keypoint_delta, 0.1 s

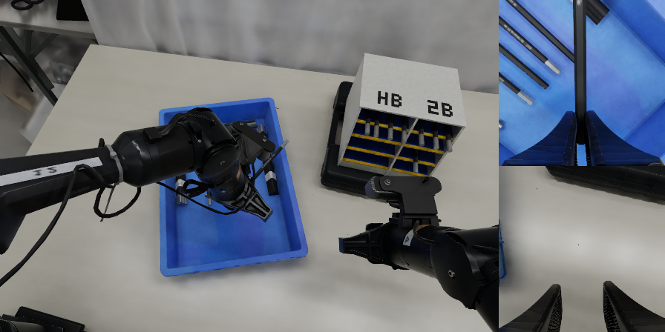R 204 510 156, -2 93 37, 100 1 2, 29. L -27 544 240, 9 99 11, 78 -1 -63, 7. Camera 654, 0 87 49, 100 0 0

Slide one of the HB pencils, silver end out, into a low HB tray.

R444506482463492488464493525 L469497493505499497530497500
